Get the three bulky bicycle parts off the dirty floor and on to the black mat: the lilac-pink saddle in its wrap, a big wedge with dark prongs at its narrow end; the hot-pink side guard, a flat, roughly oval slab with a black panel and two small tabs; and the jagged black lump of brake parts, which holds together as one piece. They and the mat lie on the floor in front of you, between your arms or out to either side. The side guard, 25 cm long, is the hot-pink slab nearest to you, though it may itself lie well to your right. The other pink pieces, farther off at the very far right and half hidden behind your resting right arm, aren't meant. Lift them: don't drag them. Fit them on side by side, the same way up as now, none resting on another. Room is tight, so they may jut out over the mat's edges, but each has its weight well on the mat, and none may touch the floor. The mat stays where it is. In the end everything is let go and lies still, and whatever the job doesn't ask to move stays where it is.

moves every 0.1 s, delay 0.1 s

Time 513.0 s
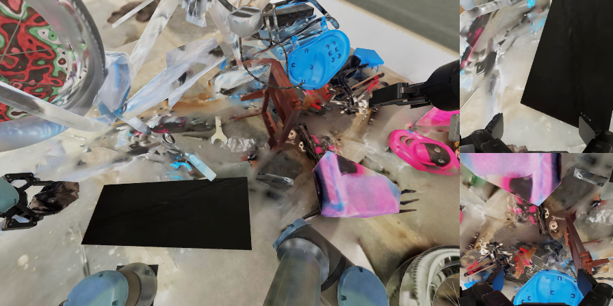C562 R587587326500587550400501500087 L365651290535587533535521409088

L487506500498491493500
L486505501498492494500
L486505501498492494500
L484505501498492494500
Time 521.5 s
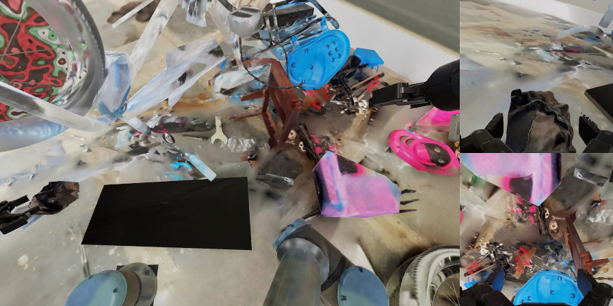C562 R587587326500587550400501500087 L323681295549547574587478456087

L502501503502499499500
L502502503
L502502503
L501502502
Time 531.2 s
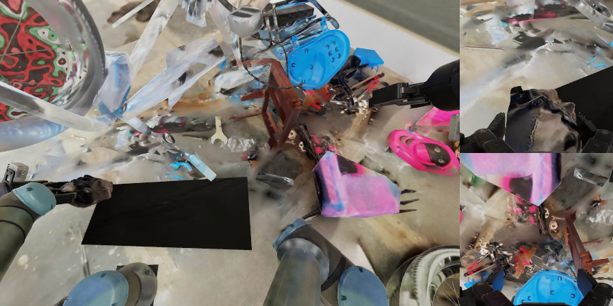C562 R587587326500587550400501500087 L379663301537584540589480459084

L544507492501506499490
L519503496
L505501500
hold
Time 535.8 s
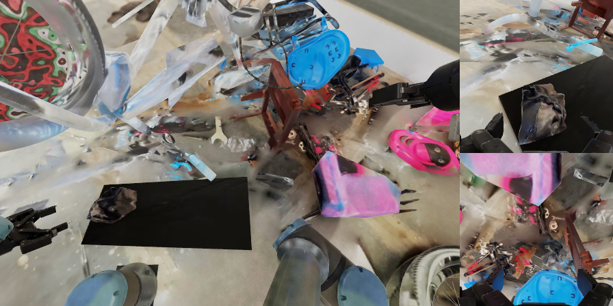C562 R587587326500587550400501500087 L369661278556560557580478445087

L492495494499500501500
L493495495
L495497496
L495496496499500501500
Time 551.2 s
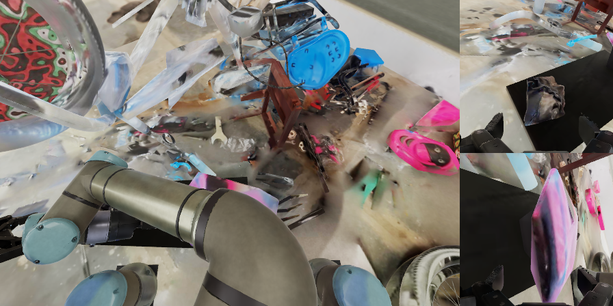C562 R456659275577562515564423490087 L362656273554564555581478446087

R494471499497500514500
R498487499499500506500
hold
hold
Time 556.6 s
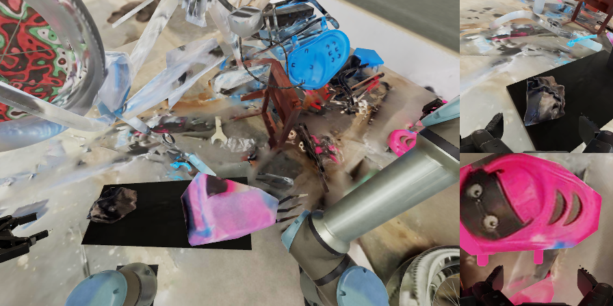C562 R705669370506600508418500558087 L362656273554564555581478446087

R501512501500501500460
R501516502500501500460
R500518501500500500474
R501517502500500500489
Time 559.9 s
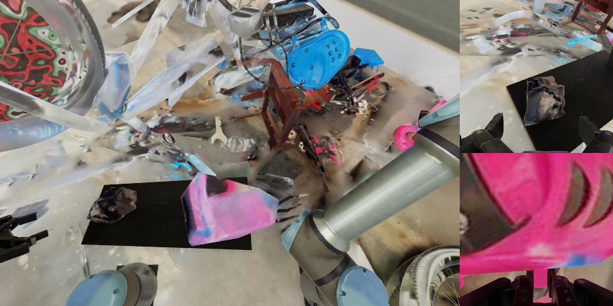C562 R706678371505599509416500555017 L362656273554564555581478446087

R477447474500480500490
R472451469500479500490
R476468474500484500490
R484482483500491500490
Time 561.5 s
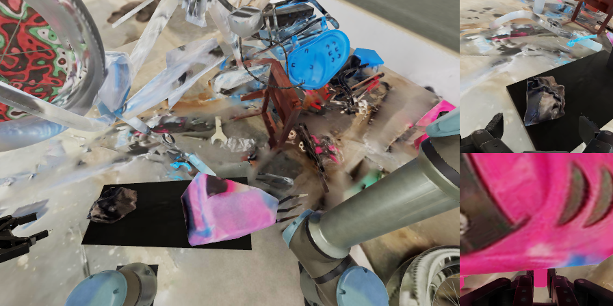C562 R688653351502599510401500515017 L362656273554564555581478446087

R494498493500497500490
R495498494
R496498494500498500490
R496498495500498500490
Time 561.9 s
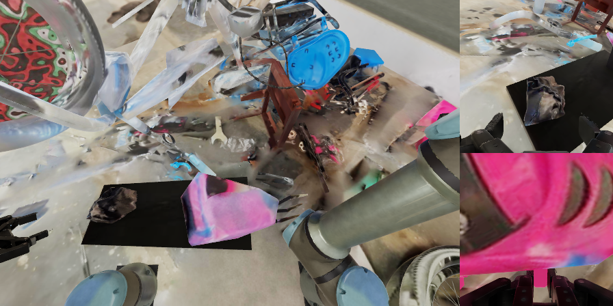C562 R686652349502599511401500512017 L362656273554564555581478446087

R496499496
R496499496500498500490
R497499496
R497499496
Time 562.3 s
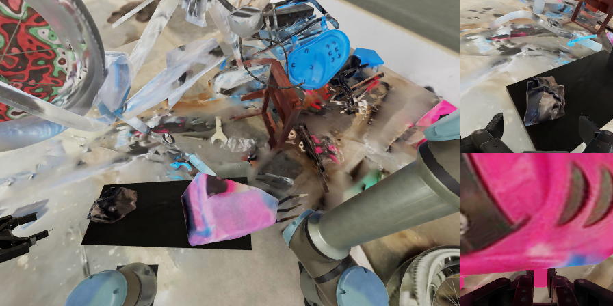C562 R684651348501599511400500510017 L362656273554564555581478446087

R498499497500499501490
R498499497
R498499498500498500490
R498500498
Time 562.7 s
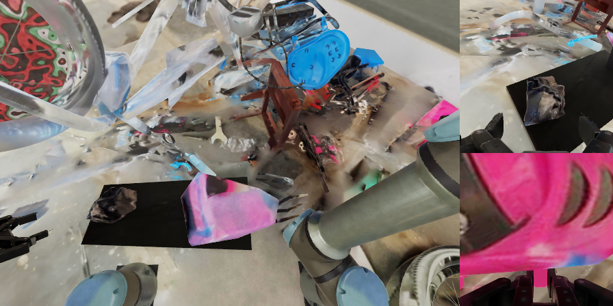C562 R684650347501599511400500509017 L362656273554564555581478446087

R498500498
R498500498
R498499497500499500490
R498499497
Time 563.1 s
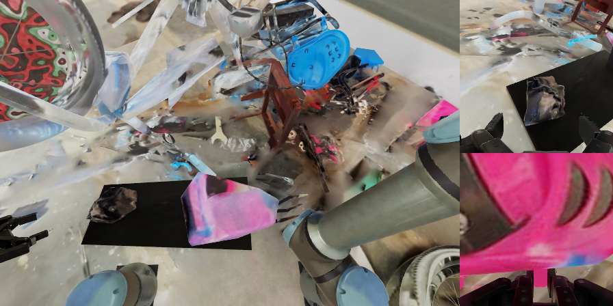C562 R683650347501599511400500508017 L362656273554564555581478446087

R498499497
R498500498500499500490
R498500497
R498500497
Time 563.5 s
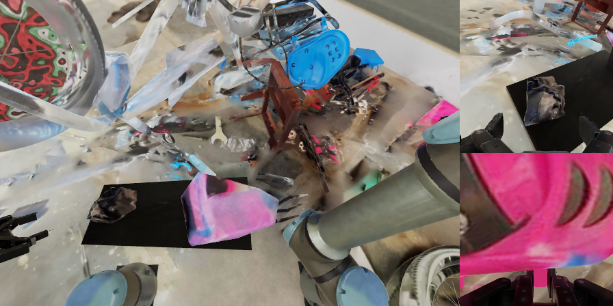C562 R682650346501599511400500506017 L362656273554564555581478446087

R499500498
hold
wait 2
R489498504500499501490
R459492514500497501490
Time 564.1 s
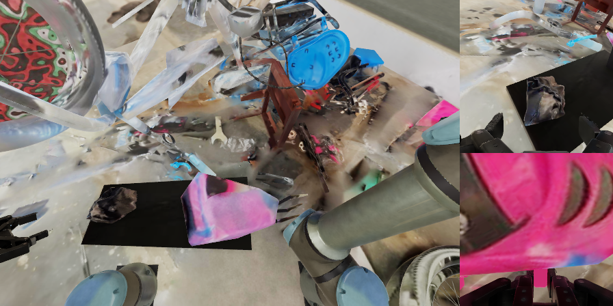C562 R682650346501599511400500506017 L362656273554564555581478446087

R415484525500495502490
R373477528501493502490
R342475520501492503490
R392484509501494502490
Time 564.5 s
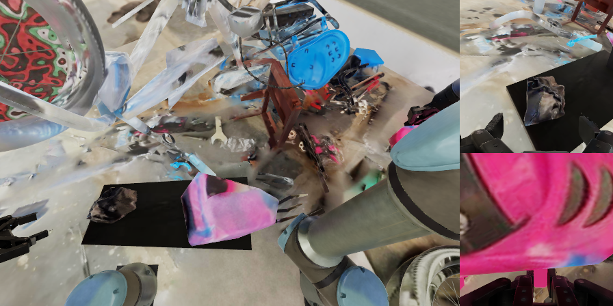C562 R641642354497599512400497498017 L362656273554564555581478446087

R383487496500494503490
R364490480500492503490
R379491481500493503490
R391495467500493503490
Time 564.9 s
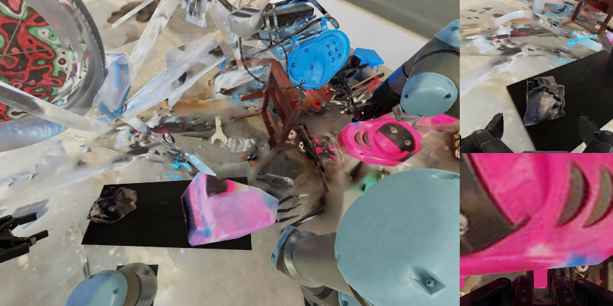C562 R595638350493599512401494488017 L362656273554564555581478446087

R387501451499493503490
R401500456500494502490
R422504453500495502490
R431506450499495503490
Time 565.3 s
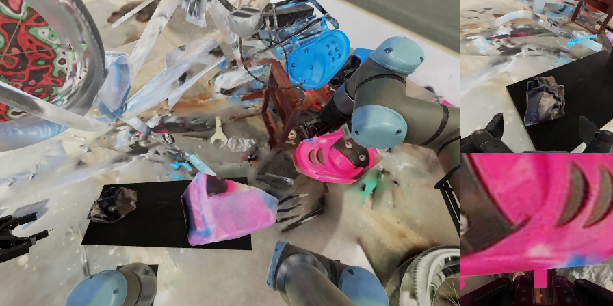C562 R564638336489599511402491482017 L362656273554564555581478446087

R422508439499493503490
R455506461499496502490
R481504482
R495501496
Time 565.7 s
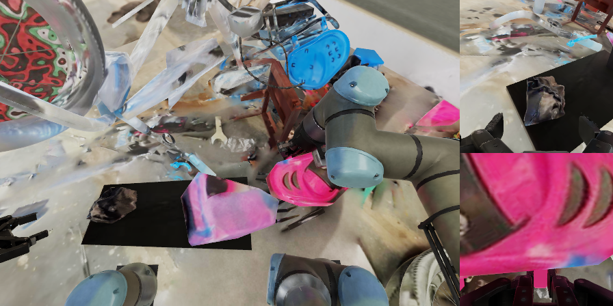C562 R543640319485599509404488476017 L362656273554564555581478446087

R500501499
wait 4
R497500501500499500490
R488498505500496499490
R475495510500491499490
R461492515500487498490
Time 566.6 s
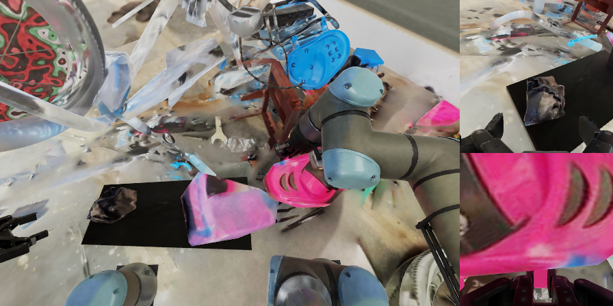C562 R539640320486599508405489472017 L362656273554564555581478446087

R447492517500483498490
R432493517501480498490
R417495514501477498490
R403498508501475497490
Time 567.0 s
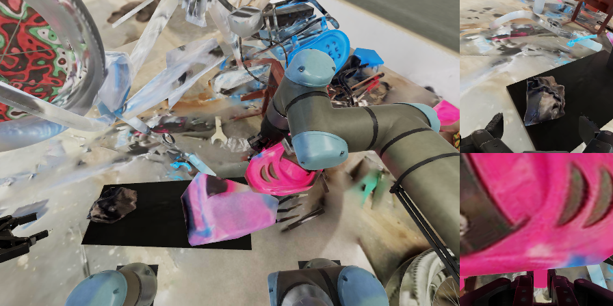C562 R515637326486599505414491449017 L362656273554564555581478446087

R391503498501473497490
R382507486502473497490
R376512472502473498490
R375516458502473498490
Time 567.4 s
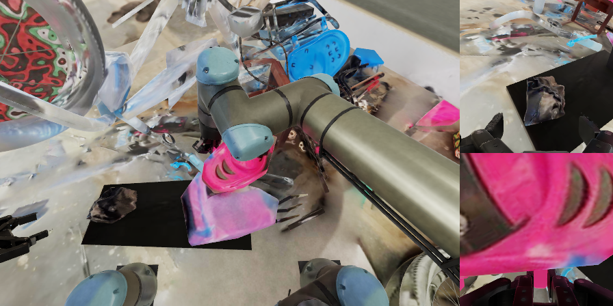C562 R479639324488599503433494426017 L362656273554564555581478446087

R379520445502473498490
R387522435502475499490
R399523429502478499490
R415523429502481499490
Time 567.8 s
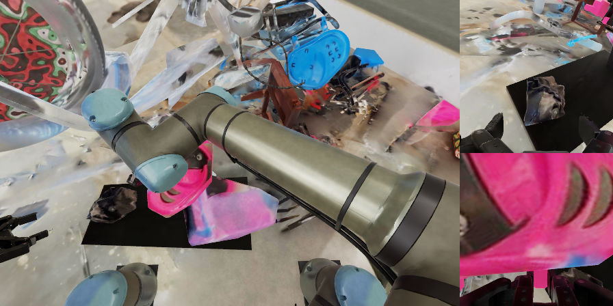C562 R431647300489599501464497407017 L362656273554564555581478446087

R433521435502484499490
R452517448502488500490
R471511467501493500490
R487504486
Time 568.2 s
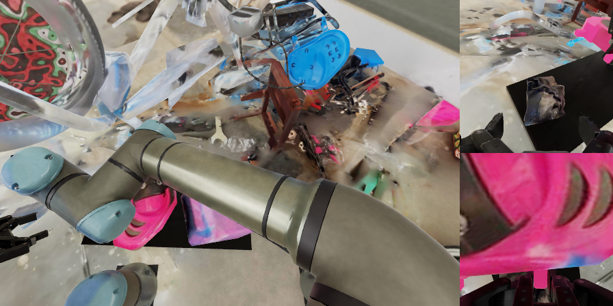C562 R411653279490599502481500402017 L362656273554564555581478446087

R496501498
hold
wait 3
R500506500
R500512500
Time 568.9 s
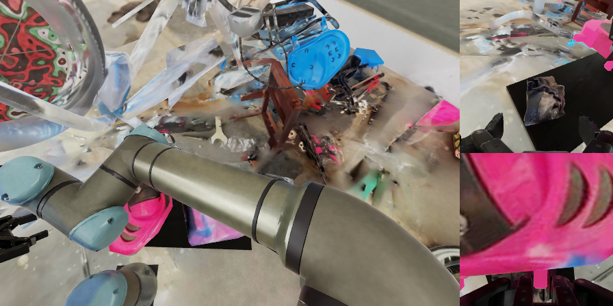C562 R410654279490599502481500402017 L362656273554564555581478446087

R501517500
R501517500
R502517500
R502517500
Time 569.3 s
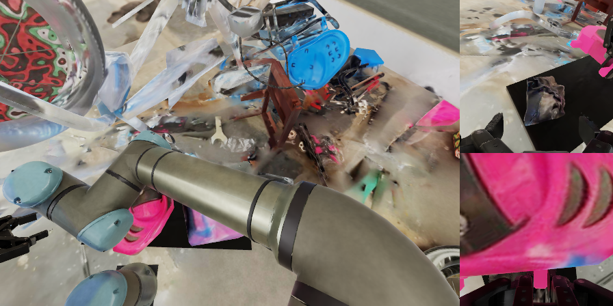C562 R410660279490599502481500402017 L362656273554564555581478446087

R502518500
R501516500
R502516500
R502516500
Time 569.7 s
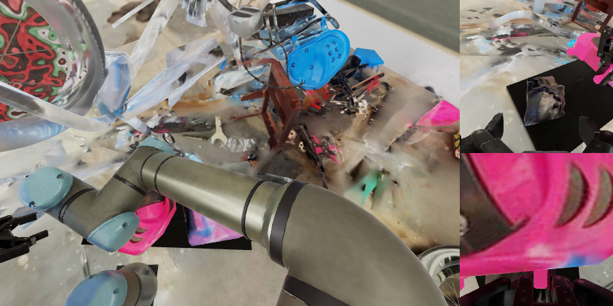C562 R411665279490599502481500402017 L362656273554564555581478446087

R502517500
R502517500
R502517500
R503518500
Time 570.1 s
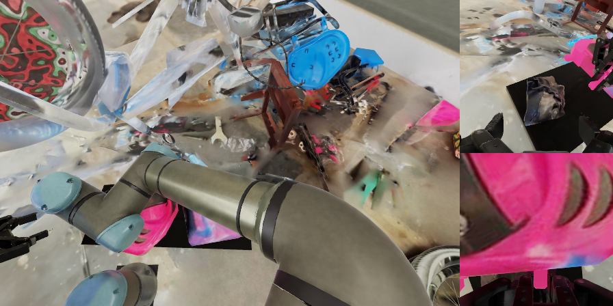C562 R411671279490599502481500402017 L362656273554564555581478446087

R502517500
R502517500
R503516500
R504517500
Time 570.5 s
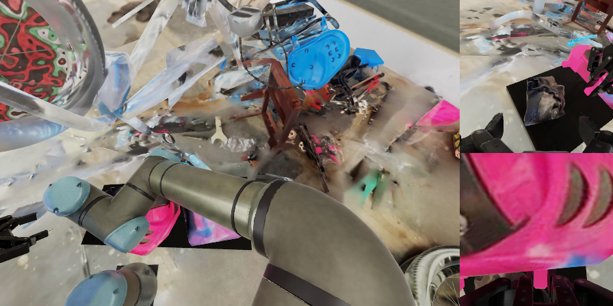C562 R412677279490599502481500402017 L362656273554564555581478446087

R505517500
R504517500
R504517500
R504517500
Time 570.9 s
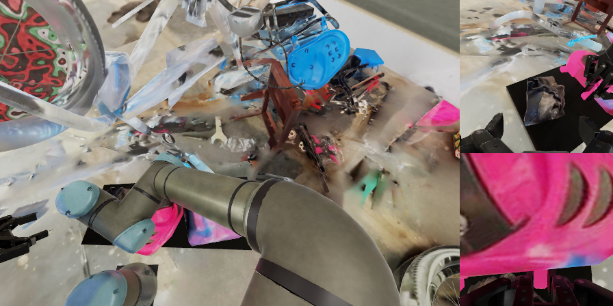C562 R413683279490599502481500402017 L362656273554564555581478446087

R503513500
R503511500
R503511500
R503512500
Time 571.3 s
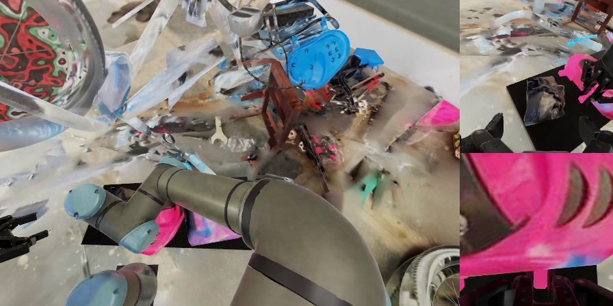C562 R414687279490599502481500402017 L362656273554564555581478446087

R501510500
R500506500500500500526
R501503500500500500526
R501501500500500500526
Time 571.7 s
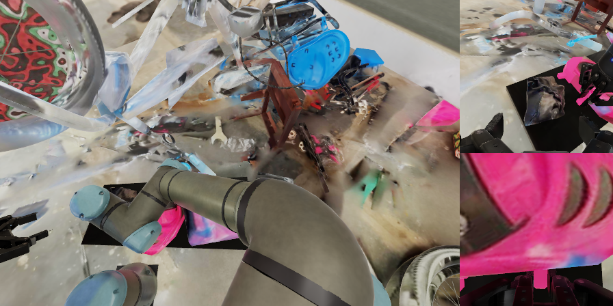C562 R414690279490599502481500402025 L362656273554564555581478446087

R501501499500500500518
R501500500500500500506
hold
hold
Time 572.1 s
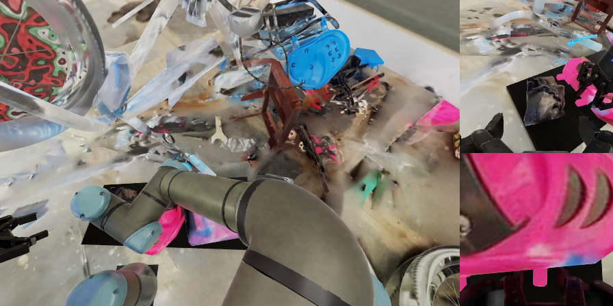C562 R414690279490599502481500402043 L362656273554564555581478446087

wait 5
R501486499
R503472499
R504452499500500500540
R505442500500500500540
R510436496500500500540
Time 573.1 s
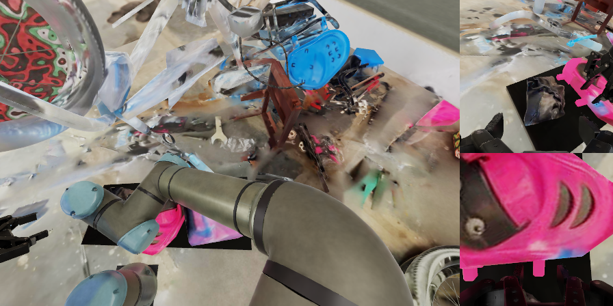C562 R416676278490600502481500402055 L362656273554564555581478446087

R516437492500500500532
R512461493500500501520
R504483498500500501508
hold
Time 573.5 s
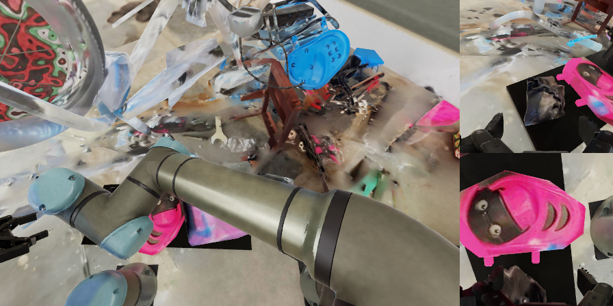C562 R420660277490599502481500402087 L362656273554564555581478446087

hold
hold
hold
hold
